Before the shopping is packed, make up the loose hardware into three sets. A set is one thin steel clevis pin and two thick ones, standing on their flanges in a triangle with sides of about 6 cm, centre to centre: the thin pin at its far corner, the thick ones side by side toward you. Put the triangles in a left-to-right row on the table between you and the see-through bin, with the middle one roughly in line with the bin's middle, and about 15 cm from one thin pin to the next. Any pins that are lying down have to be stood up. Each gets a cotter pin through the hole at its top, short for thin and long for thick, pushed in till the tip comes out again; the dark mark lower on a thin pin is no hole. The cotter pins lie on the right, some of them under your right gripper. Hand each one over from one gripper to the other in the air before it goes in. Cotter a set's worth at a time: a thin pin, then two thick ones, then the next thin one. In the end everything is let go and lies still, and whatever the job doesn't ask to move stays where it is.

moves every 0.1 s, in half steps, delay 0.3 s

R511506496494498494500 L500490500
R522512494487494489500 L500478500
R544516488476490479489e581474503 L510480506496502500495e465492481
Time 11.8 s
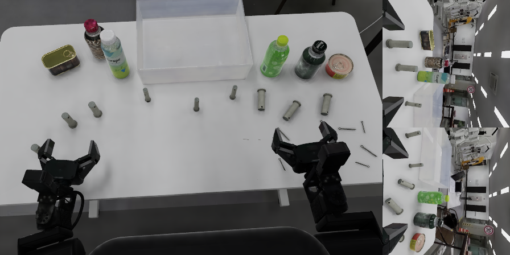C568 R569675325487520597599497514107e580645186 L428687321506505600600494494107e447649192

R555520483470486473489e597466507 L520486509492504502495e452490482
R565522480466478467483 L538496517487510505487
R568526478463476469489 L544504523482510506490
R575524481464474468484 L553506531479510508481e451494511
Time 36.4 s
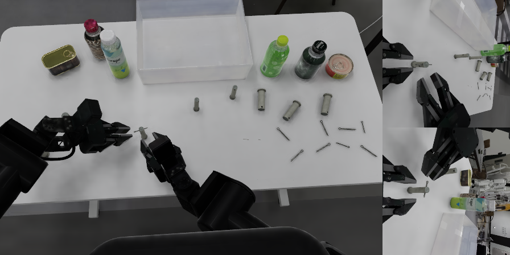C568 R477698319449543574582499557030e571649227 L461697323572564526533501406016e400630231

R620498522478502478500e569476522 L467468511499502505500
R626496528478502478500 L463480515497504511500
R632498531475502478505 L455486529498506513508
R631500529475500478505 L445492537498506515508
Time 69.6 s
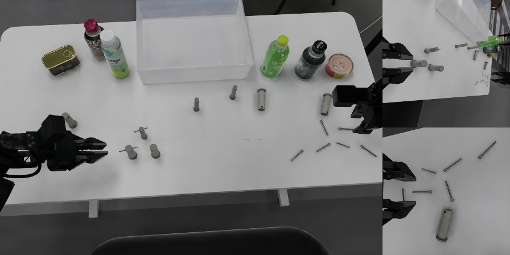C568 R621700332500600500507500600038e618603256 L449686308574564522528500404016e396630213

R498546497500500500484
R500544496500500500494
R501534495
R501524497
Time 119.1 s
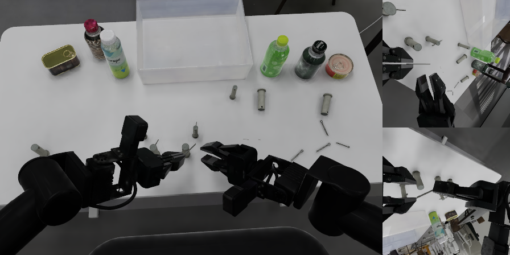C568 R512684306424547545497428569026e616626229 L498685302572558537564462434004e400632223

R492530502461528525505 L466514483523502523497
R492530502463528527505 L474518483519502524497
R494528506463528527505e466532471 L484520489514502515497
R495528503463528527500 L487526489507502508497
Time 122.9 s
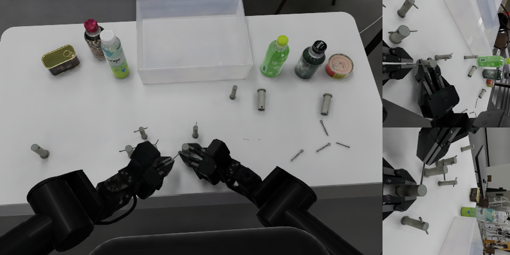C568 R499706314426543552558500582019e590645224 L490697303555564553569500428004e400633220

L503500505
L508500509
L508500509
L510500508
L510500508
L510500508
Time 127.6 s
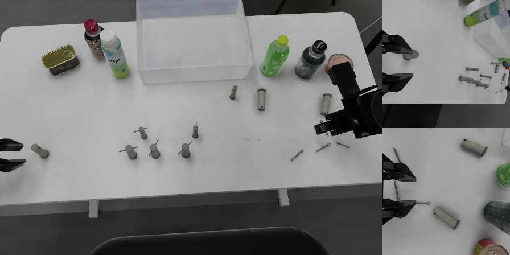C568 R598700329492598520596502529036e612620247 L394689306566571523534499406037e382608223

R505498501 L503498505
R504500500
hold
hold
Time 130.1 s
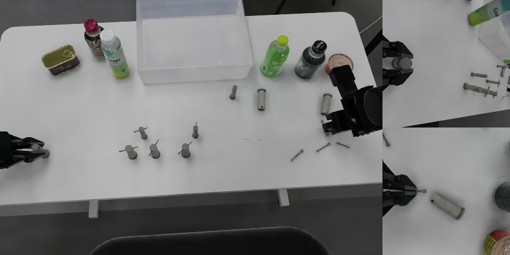C568 R604710332496598517597499524003e609618254 L402702313567571524534500406020e392621233

R495504496
R495504496
R496504498
R496504498
R496504498
R496494498 L505476501
R495484496 L510454501498498501490
R496468498 L516418500499496503490
R501456502 L525396495499496503490
R491460501501496502498 L549414492498492504490
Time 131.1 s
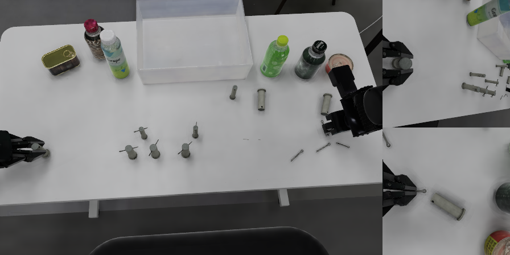C568 R603709331497599516597499524003e609618253 L403699314567570524534500406020e390618231

R484466500504494502498 L567446491496486505490
R480476498507486503498 L604480487493478504490
R481484495507480503498e530476484 L622494490494472506490
R476490491508474502498e532474483 L639500487495472503490
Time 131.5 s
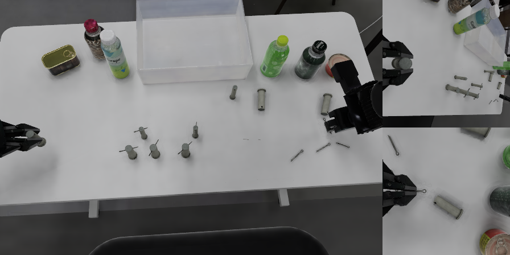C568 R602702330496599516597500526003e612616252 L410682316563571530541501409020e380604223

R473488490510472501498 L639498492497470502490
R465490488511470503498 L643496494497468499490e532580502
R461492486511470503498 L648492498499470498490e551608507
R460494484511470503498 L647490501501468497490
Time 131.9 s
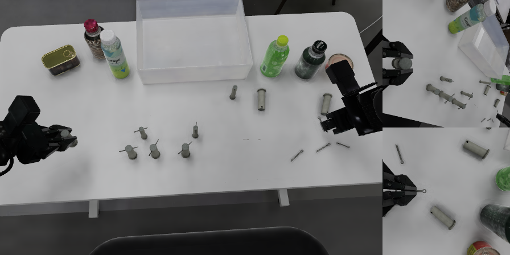C568 R597699330490597521592501539003e617613249 L432681315552575541561501421020e379600221

R459492485511468503498 L648488503502468496490
R459492485513468502498 L650488502504468495490
R459492485513470502498 L651490499504470495490
R459494482513470502498 L651492496503470493490
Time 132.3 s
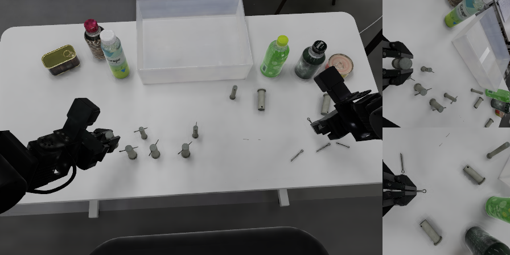C568 R589697328483595526582499558003e622610244 L459681315538576552579502439020e390620223

R459494482514470501498 L650494497503468493490
R459494482514472501498 L641500495503470493490
R458494483514472501498 L636504494503472493490
R458492483514470501498 L605522493503480493490
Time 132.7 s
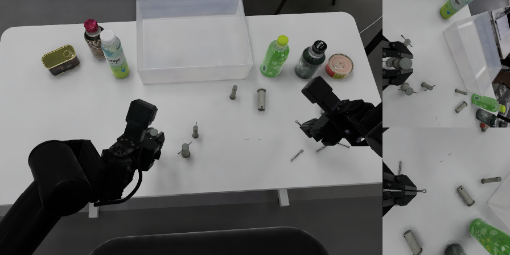C568 R581695326475592531567493574003e625608241 L486680316524573563592503461020e416642225

R458492483514470501498 L581540491501488495490
R459494482516472500498 L544562492499492498490
R459494482516472500498 L534570491e501498509
R458494483516474500498 L519574493498498501490e489496513
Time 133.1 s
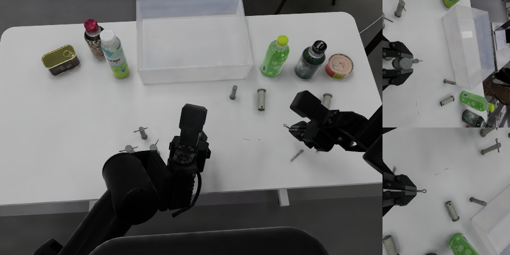C568 R573693324468588536551484585003e627606237 L508683317514571569598501479020e440650224

R459492485516474500498 L512568497
R458492483518472499498 L509546499
R460492484518474499498 L506528499
R459494482518474499498 L505510501
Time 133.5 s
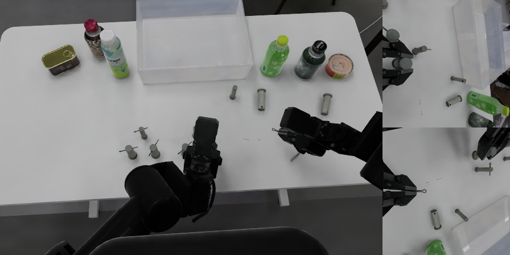C568 R565692322462584539536474590003e628606236 L514695316513571569598500482020e442650225

R459494485519474500498 L503506501e485494518
R459492485519474500498 L503500501502498499515e481494523
R460494484520476498498 L497500502503500501515
R460494484520476498498 L500500500501502502513
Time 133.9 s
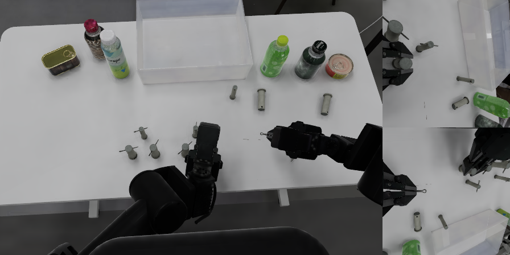C568 R557690319455579542518461591003e628606234 L515702316512571569598501482020e443650225

R455492483521476499498
R457492486522476498498 L499484487
R456492484521476499498 L498470473e476496503
R457492486521478499498 L494454459e465496493
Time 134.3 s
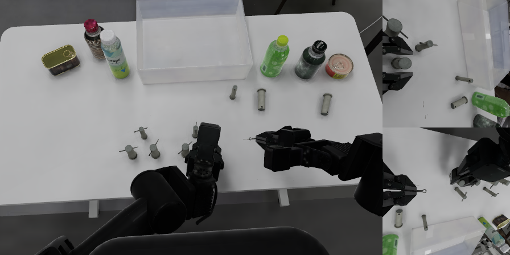C568 R548688316447572545499446584003e628607234 L515702316512570570598500482033e440649228

R459492490522478498498e493516497 L487442454
R458490488524478497498e492518498 L493456460497512488500
R458490488524480497498 L494478471492524479500
R458490488525480499498 L485486479490532476493
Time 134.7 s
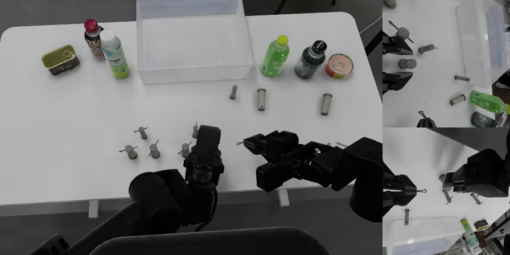C568 R540686314440565547485434573003e627608234 L514694311512570570598501483033e436649228

R456490484523478500498 L487484478490536471493
R461492486522480498498 L482482481491536468490
R464492491522484498498 L482482481491536468494
R470494492518488499498 L481480483492536470492
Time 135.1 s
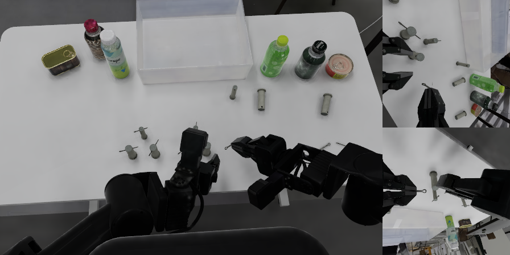C568 R531684311434558548474422557003e626611234 L515689304537570561592482465030e424646226

R475494494513490499498 L484482484493534472495
R481494495511490498498 L483488491493524481495
R481494495511492498498 L487494494495518487500
R489496497507496500498 L495496499498510492500
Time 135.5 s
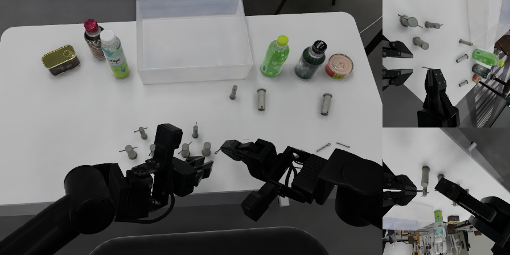C568 R525683310430552549467416543003e624613235 L514686299565563543574460446021e410639227

R495496499 L492502502
hold
hold
hold
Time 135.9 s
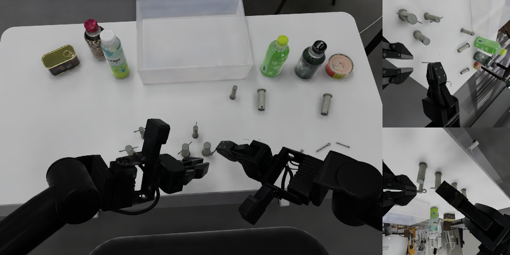C568 R522682309428550548465414536003e623614236 L512684297577556531561450439017e405635229

hold
L509500511502502499500
L519500521502504499500
L523500523
L523500519
L516502511
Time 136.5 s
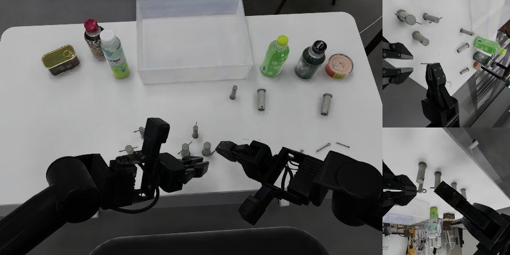C568 R522682309428549548465413536003e623614236 L513684299577555531560450438017e406635230

L511502507
L505502501498502501483
L503502498498502501483
L503502498500500500491
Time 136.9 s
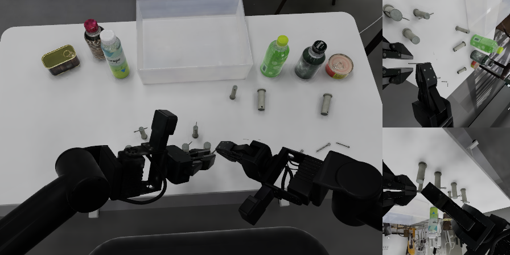C568 R522682309428549548465413536003e623614236 L516683303578555531560450437017e409636233

L502502496
L502502496
L502502496
R498500501500500500520
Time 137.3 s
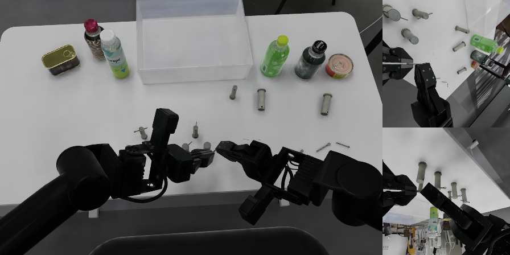C568 R522682309428549548465413536003e623614236 L517683303578555531560450437003e410637234

R498500501500500500520
R500500500500500500516
R500500500500500500505
hold
hold
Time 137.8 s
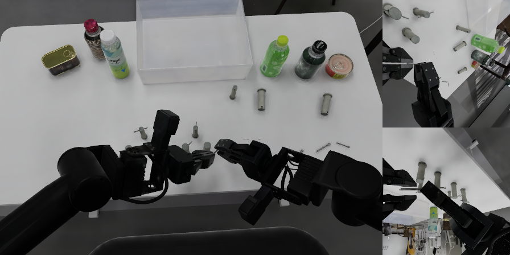C568 R522682309428549548465413536018e623614236 L517684302578555530560450437003e410637234

hold
R517490490
R532480479
R534486482491504505500
R524496486483504510500
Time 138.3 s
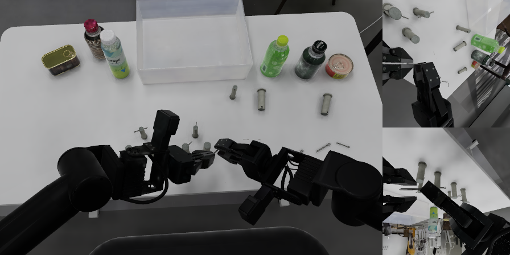C568 R522681308427549548465413536022e624613236 L517684302578555530560450437003e410637234

R512512497469508518500 L495502499503498505497
R508524509459512525500 L490504494508494509497
R499530517455514527506 L480510486514488515497
R500532519454514525506 L475516478517484520497
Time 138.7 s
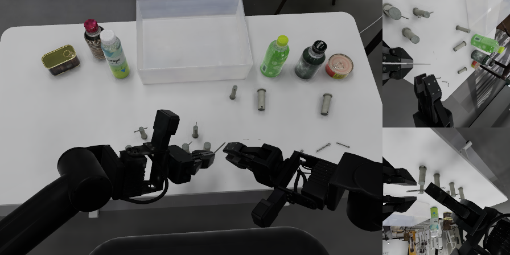C568 R527679305425549545471415545022e627610233 L517684303577555531560451437003e410637233

R499534517453512523506 L473520470517482525497
R499534517453512523500 L472520468519480528497
R497534518452514521500 L473520467520480530497
R498534515451512520500 L476520468517482529497
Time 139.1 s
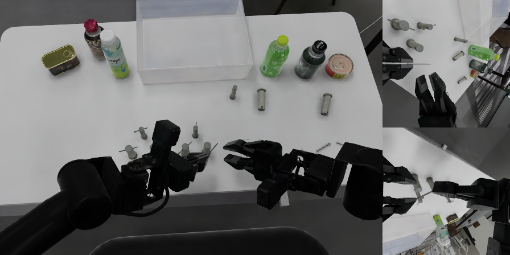C568 R526685307420548536491432572027e623614236 L512686301566560545572467439003e408637228

R497534514450512518505 L485518474514484524497
R497534514450512518505e465536507 L490518480512486521497
R493530511452510517505e465534504 L495534484504494511497
R493528511453512514500 L497550488
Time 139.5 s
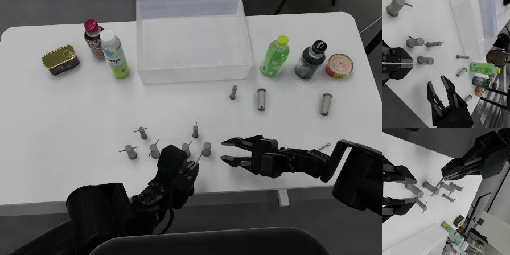C568 R525691310415545526507462592030e617620240 L506689298544564563585493448003e409639221

R485534514470508508500 L497544502
R473542514484504505500 L505532509
R462542514492502502500 L511512514
R458540511 L509504518
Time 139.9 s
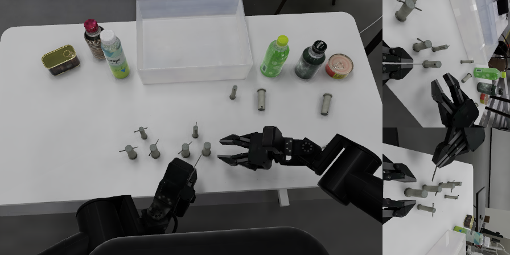C568 R523696312411543517517495598035e610627242 L504695296537564567587500452004e411641219

R464528505 L506500515
R472520503 L504502511
R488510503499500498465 L501504506e511506498
R496504500500500500465 L499504503e507504496
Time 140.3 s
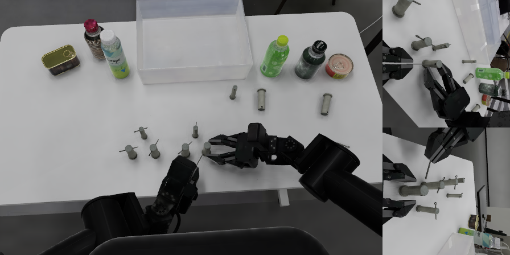C568 R516704314411542516518500598035e601632245 L506697298537564567588500452004e413642220

R500502500500500500477 L499506498
R500502500500500500482 L499504498
R499502498500500500482 L499506498
R499502498500500500481 L499504498
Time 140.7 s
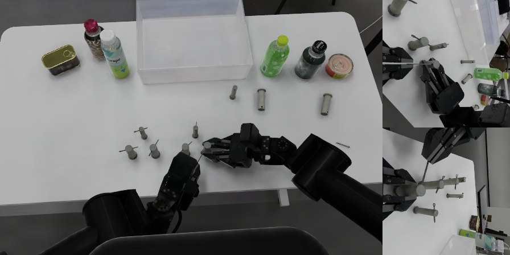C568 R513705315411542516518500598019e598633246 L507697300537564568588500452004e415643220

L499504498
hold
hold
hold
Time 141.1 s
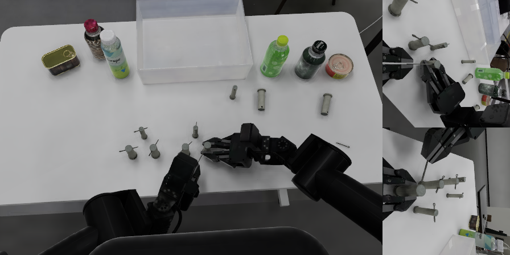C568 R513705315411542517518500598019e598633246 L507698300537564567588500452004e415643220

L503498501
L505496504
L507496508
L505496509
L501498506
L500498504
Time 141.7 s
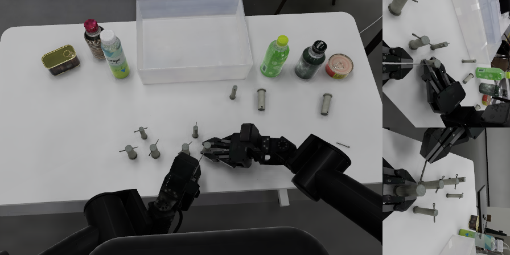C568 R513705315411542517518500598019e598633246 L507698300537564567587500452004e415643220

L501500506
L501500506
L501498506
L500498504
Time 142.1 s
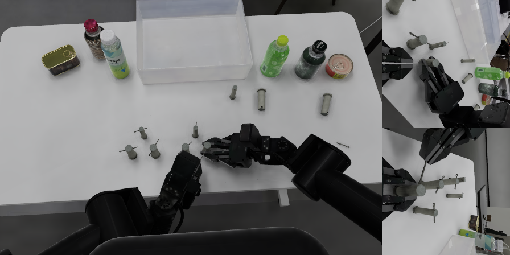C568 R513705315411542517518500598019e598633246 L508697300537564567587500452004e416643221

L501498506
L502498508
L502496508
L501494506
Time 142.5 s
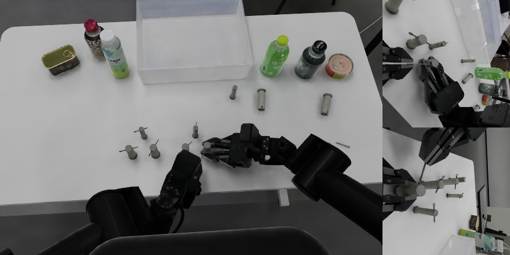C568 R513705315411542517518500598019e598633246 L508698301537565567587500452004e416643221

L501494506
L501494506
L501494506
L501494506
L501494506
L501494506
L499492505
L498488504
L496488505
L496492505
L496496505
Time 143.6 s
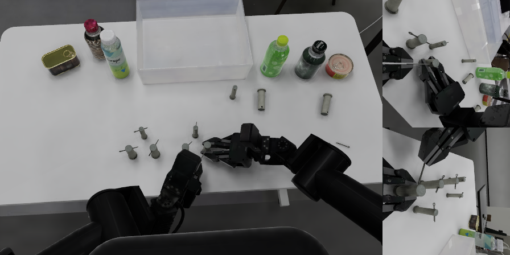C568 R513705315411542517518500598019e598633246 L508698301537565566587500451004e416643222

L496496505
L499498505
L501498506
L501498506
L500498504
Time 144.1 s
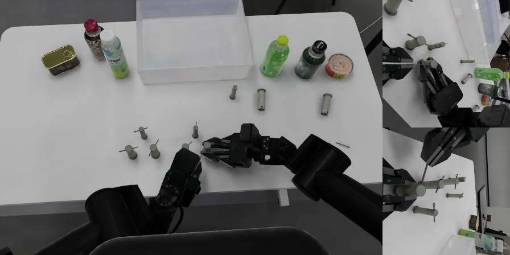C568 R513705315411542517518500598019e598633246 L508697301537565567587500451004e416643222

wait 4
L502500508
L506502510502498499497
L506502510
L506502510
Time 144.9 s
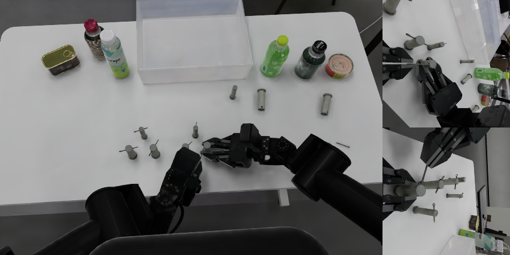C568 R513705315411542517518500598019e598633246 L508697302537565567587500451003e416643222

L506502510
L506502510
L506502510
L506502510
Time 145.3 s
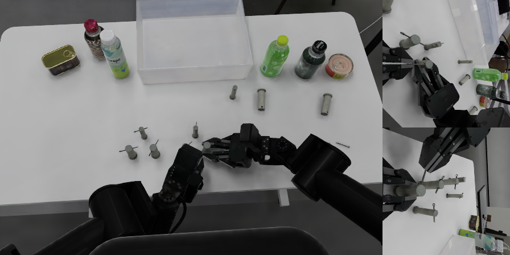C568 R513705315411542517518500598019e598633246 L509697304537564568588500452003e418644223

L506502510
L506502510
L506502510
L506502510
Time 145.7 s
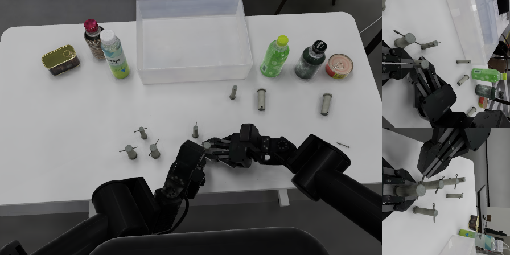C568 R513705315411542517518500598019e598633246 L510697306537564568588500452003e420644224

L503502505
hold
hold
hold
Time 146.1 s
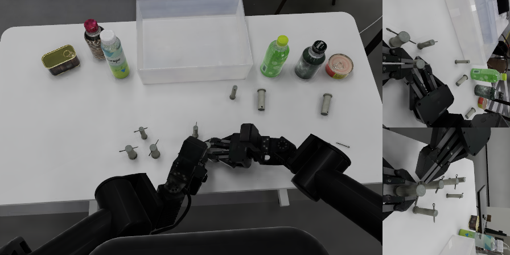C568 R513705315411542517518500598019e598633246 L512697309537564568588500452003e421645226

R502500499499500498518 L499502498500500500514
R502500499499500498518 L499502498500500500514
R501498502500500500516 L499502498500500500512
R498492508502500503505
R498492508
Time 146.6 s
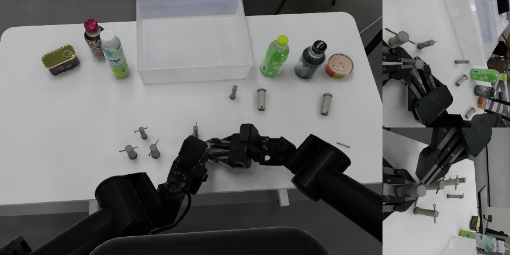C568 R513706314411543516518501598026e598633246 L512697309537564568588500452009e421645226

R500494507
R500496504
R518486499 L499500494
R536478495 L497500490
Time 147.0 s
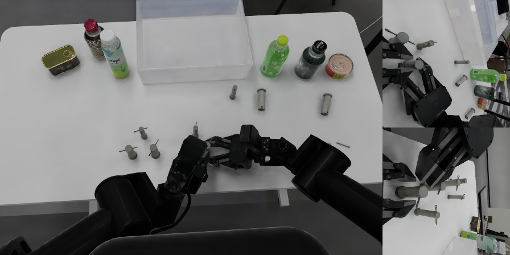C568 R513706314411543516517501598036e598633246 L512697309537563568588500452017e421645226

R556464492 L495498487
R560454488 L494496485
R557444498501502497500 L494494485
R550442505 L496490486
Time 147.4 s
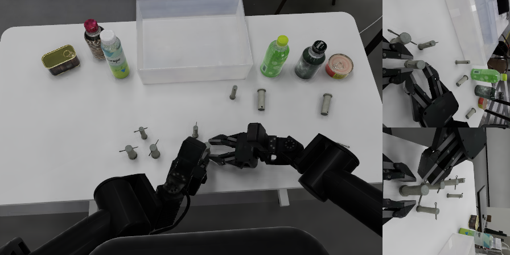C568 R518703314411542516518500598036e603631244 L511697308537564568588500452017e421645226

R536454530495514491500 L496486489
R531474549491528485500 L496484489
R527482568489536481500 L494480490
R531486584489542478500 L496476489
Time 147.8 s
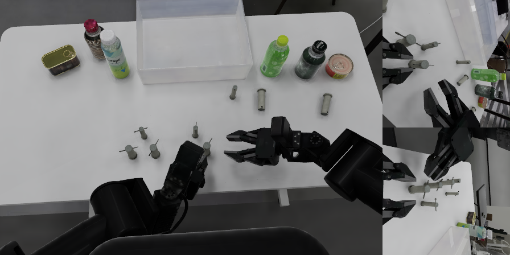C568 R529693315413545519521501598036e614623241 L510696306537563568588500452017e419644224

R532484593489546478500 L495472491
R532482593490546480500e482504525 L495474491
R526484587493542484500e472512528 L496478493
R522484580495538487500 L498482492
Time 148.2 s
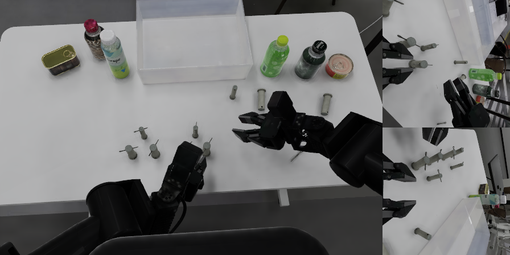C568 R537691329429560537549504587036e617618243 L509691304537563568588500453017e417643223

R519490559497528490500 L499486494
R512490544499520494500 L497488495
R508498521499512498500 L498494497
R501498509
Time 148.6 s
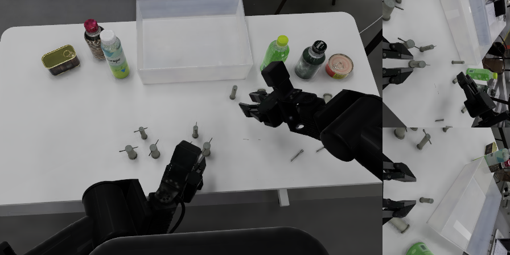C568 R543689345450570551572501569036e612619249 L508687303537563568588500453017e416643223

hold
hold
hold
hold
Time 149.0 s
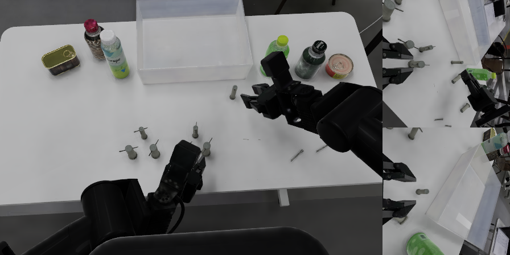C568 R544688349455571554577500564036e610620251 L508686303537563568588500453017e415643223

hold
hold
hold
R492512510
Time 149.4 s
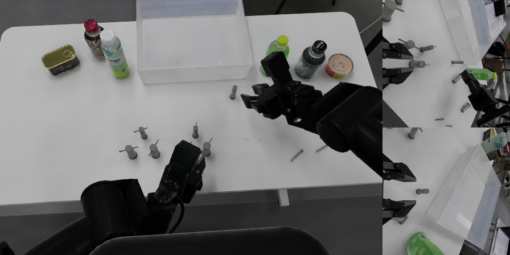C568 R544688350455571554577500564036e610620251 L508686302537563568588500452017e415643223

R483526519
R472542531
R469552537
R471548534
R479538527
R487528522
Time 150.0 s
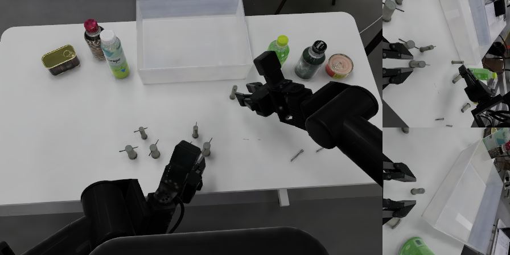C568 R540694354455571554577501563036e604623254 L508686302537564568588500452017e415643223

R489522516
R496512509501500497464
R499504503501498497464
R503500501501498497476
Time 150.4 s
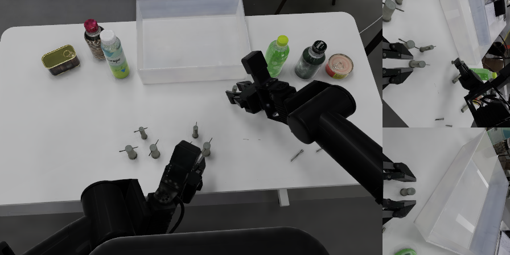C568 R536701359455571554577501563036e595625259 L508686302537564568588500452017e415643223

R503500501500500500488
R501500502500500500488
R501500502500500500488
hold
